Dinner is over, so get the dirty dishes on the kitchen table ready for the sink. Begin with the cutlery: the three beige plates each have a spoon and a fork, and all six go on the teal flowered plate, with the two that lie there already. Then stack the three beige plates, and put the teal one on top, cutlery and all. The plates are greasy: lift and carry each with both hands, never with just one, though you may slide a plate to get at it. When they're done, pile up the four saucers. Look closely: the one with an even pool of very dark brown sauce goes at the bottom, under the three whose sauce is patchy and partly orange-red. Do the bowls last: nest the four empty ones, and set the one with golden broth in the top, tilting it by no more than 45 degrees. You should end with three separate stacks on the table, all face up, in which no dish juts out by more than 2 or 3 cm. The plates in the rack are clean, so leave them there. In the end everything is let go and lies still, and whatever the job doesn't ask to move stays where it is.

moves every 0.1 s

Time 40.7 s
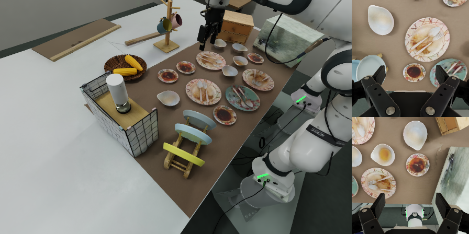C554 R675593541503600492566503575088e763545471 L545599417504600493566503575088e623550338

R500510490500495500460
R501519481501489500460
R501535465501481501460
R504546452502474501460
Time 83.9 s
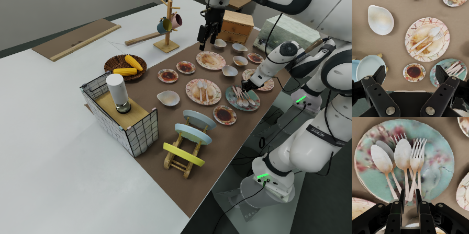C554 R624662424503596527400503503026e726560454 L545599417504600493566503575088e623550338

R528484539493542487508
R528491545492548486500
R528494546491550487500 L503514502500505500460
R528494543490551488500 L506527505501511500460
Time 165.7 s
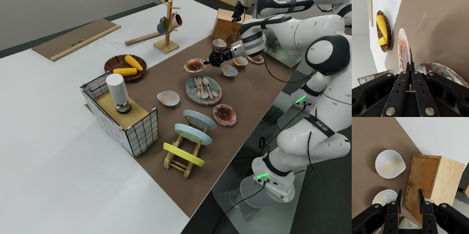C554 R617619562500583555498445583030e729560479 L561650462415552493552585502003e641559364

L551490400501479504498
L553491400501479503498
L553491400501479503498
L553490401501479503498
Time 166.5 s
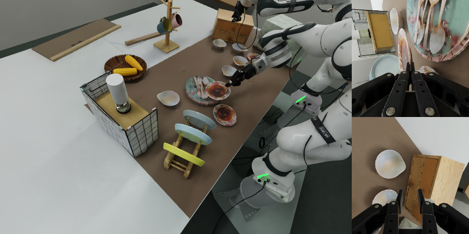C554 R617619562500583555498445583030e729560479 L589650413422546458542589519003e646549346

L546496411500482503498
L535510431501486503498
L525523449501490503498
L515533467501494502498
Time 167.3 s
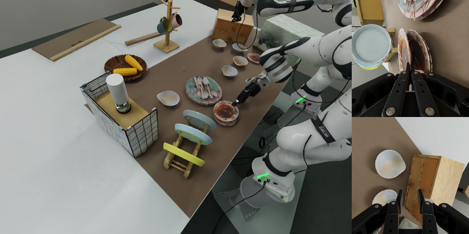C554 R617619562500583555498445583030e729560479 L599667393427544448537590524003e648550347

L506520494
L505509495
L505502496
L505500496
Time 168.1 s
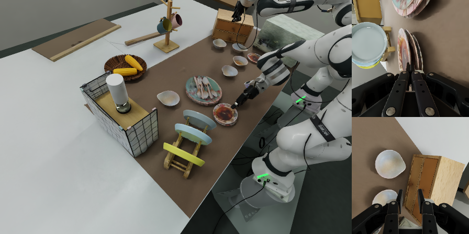C554 R617619562500583555498445583030e729560479 L600671393427543447535590525003e648551351

L504499496
L502499497
L502499497
L501499498
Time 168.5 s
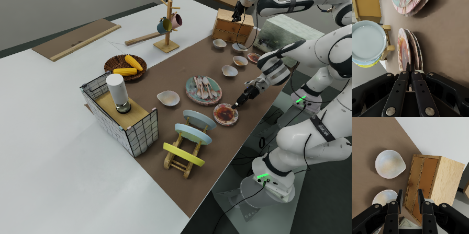C554 R617619562500583555498445583030e729560479 L601671392427543447535590525003e648551351

L501499498
L500499498
L500499498
hold
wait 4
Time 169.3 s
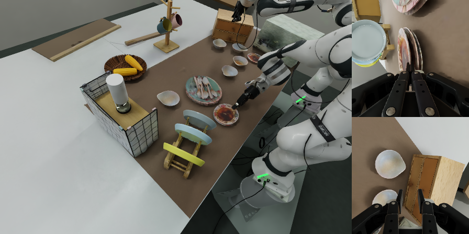C554 R617619562500583555498445583030e729560479 L601671392428544446535590526003e648551350

hold
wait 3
L499499501500501500514
L499499501500501500513
L499499501500501500513
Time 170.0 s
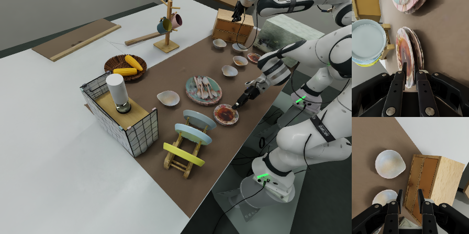C554 R617619562500583555498445583030e729560479 L601671391428544446535590525015e648551350

L499499502
L499499502
L499500502
L504500506
L509500510
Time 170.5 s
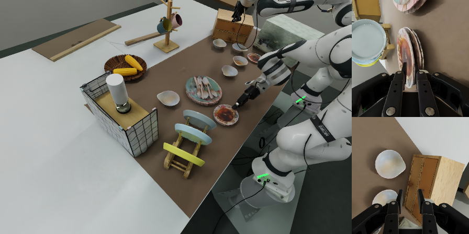C554 R617619562500583555498445583030e729560479 L601671391428544447535590526016e648551350

L517500516
L524500521
L526489521
L526479520
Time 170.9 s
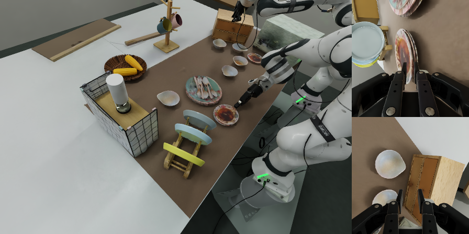C554 R617619562500583555498445583030e729560479 L606669396427546449537589527016e649551350

L527474526498503501500
L528472532498508500500
L536479546499516498512
L542486556499522497512
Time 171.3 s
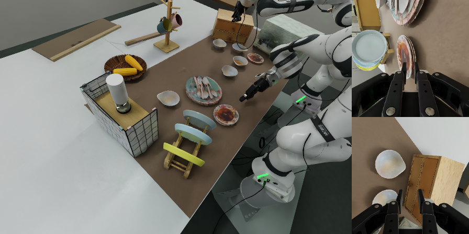C554 R617619562500583555498445583030e729560479 L615664406424548457541588524022e652551349

L546491565499527497511
L547496571500530497500
L546501574500531497500
L545504575499531497500
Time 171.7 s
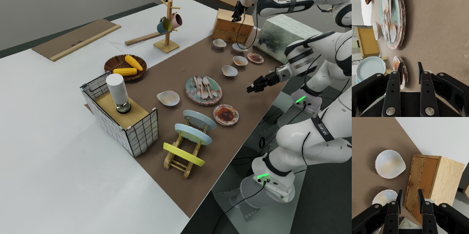C554 R617619562500583555498445583030e729560479 L629661425417552482551585513028e655551349

L545506576498530497500
L546507576498530497500
L547508577497530497500
L548508577497530497500
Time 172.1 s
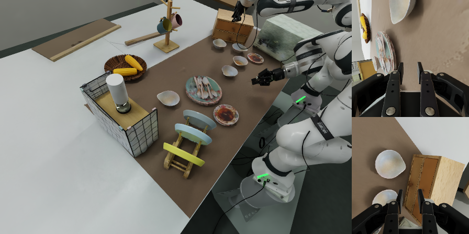C554 R617619562500583555498445583030e729560479 L642661445418557508557582496028e657552351

L549508577497530497500
L549509577497530497500
L549510576496530497500
L548510576496530498500
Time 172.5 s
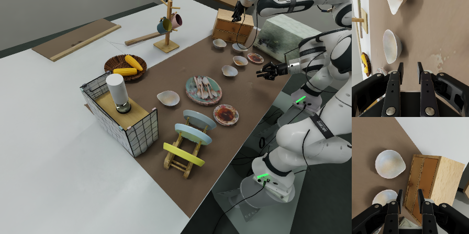C554 R617619562500583555498445583030e729560479 L656660466427561532557579478028e659555356

L548511577496530498500
L548512577495530498500
L548513578495530498500
L548514578495530498500
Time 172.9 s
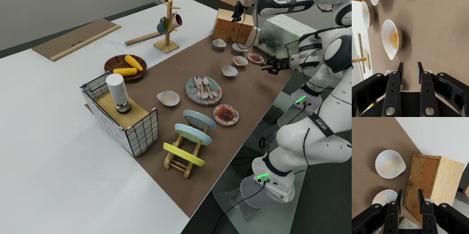C554 R617619562500583555498445583030e729560479 L671659486443564551550577459028e659559362

L548515579495530498500
L548516579494530498500
L548518580494530499500
L548519580495530499500
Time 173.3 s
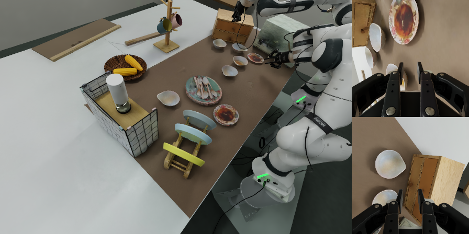C554 R617619562500583555498445583030e729560479 L685659506463568563536573442028e659566371

L535532567496523499500
L523543555496515500500
L513542537497508500500
L509534524497504500500
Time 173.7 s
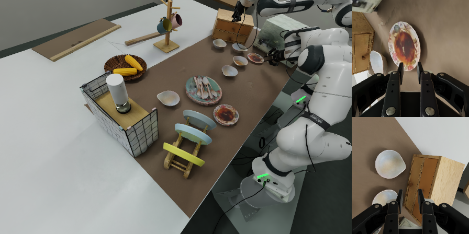C554 R617619562500583555498445583030e729560479 L691665520474570567526572435028e658576380

L507523515
L505516511
L503513508
L501515506
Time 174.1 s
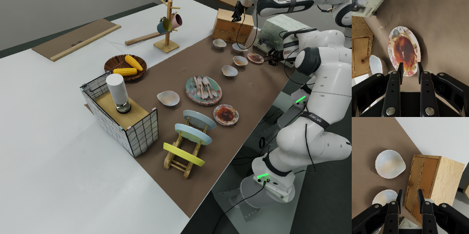C554 R617619562500583555498445583030e729560479 L693666522475570567525572435028e659579382

L500516504
L500513503
L500507502
hold
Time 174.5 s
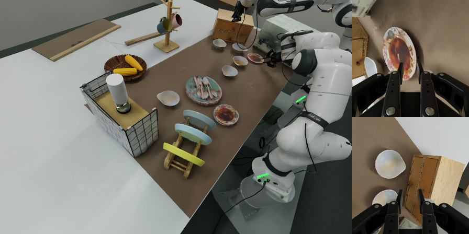C554 R617619562500583555498445583030e729560479 L693670523475571566525570434028e659582384

L500497499
L500497498
L499498497
L498499497
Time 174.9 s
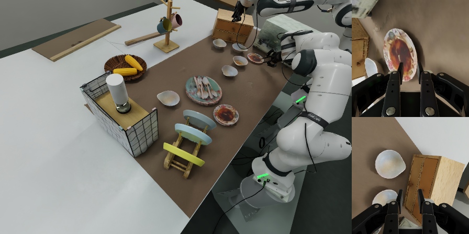C554 R617619562500583555498445583030e729560479 L693670524475571566526570434028e659582384

L498499497
L498499497
L498499497
L498499497
L499499497
L499498497
L497507502
L495515507
L495518509
L495519511
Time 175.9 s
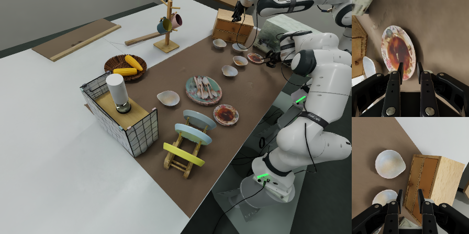C554 R617619562500583555498445583030e729560479 L692671523474571565526570433028e659583385

L497516513
L499512516
L499509518
L499508519
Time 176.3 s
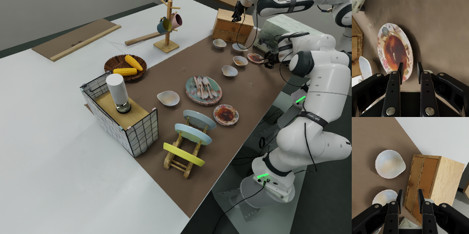C554 R617619562500583555498445583030e729560479 L690675524474572564526570433028e659585386

L498508521
L498508521
L499508519
L501507516
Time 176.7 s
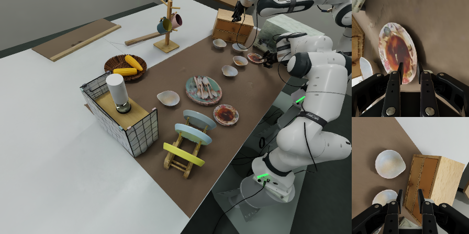C554 R617619562500583555498445583030e729560479 L689675527473571565526570433028e658587387

L502506513502501499473
L502506512502501499473
L502505511502501499474
L502505511502501499490
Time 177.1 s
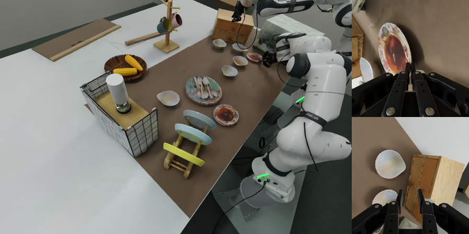C554 R617619562500583555498445583030e729560479 L689676528473571565526570434005e658588388

L503504509501501499495
L503504506501501499495
L503489504505501501495
L503474502508501503495
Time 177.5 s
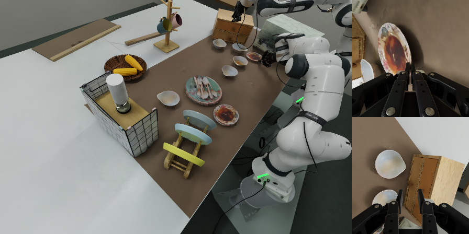C554 R617619562500583555498445583030e729560479 L689676530474570566526571435005e659589388

L500451498515500506495
L496429492520498508495
L483432468519493508496
L470442444516488506497
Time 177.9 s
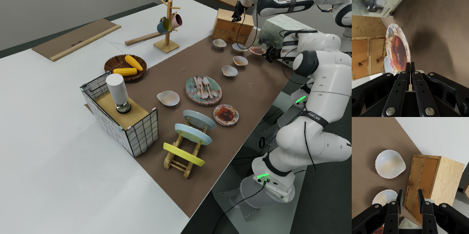C554 R617619562500583555498445583030e729560479 L689661531468557576522582448004e662583384

L455463423510483505497
L447479411506480504497
L443487404504480503497
L443490403504480503497
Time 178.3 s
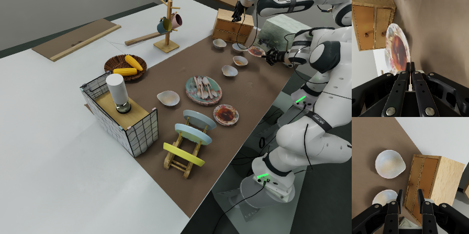C554 R617619562500583555498445583030e729560479 L677656512453551572528586457004e662568372

L444490402504480503497
L445489403504480503497
L447489404504480503497
L448489404504480502497
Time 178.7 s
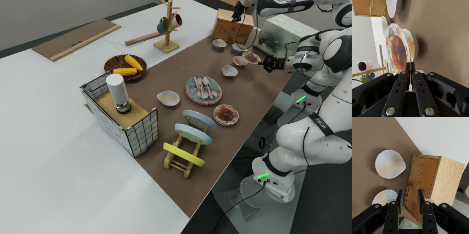C554 R617619562500583555498445583030e729560479 L662656489438548561533588465004e660558361

L449489404503480502497
L450489404503480502497
L450489405503480502497
L451488406504481502497
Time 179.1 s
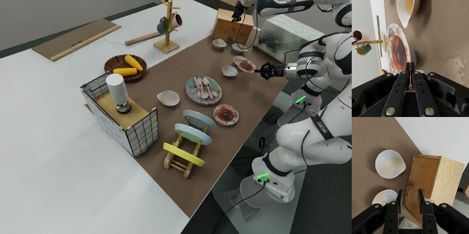C554 R617619562500583555498445583030e729560479 L648657465425547547538588473004e657552350

L452488407504481502497
L452488407504481503497
L453488408504481503497
L453489409504481503497
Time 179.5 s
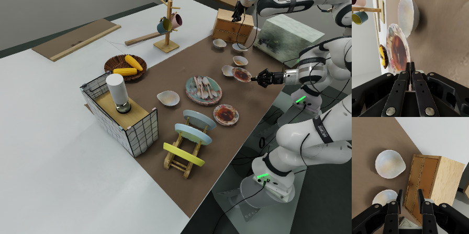C554 R617619562500583555498445583030e729560479 L635656442416544531540590481004e654547340

L452489410504481503497
L451489411504481503497
L451489411504481504497
L451488412504481504497
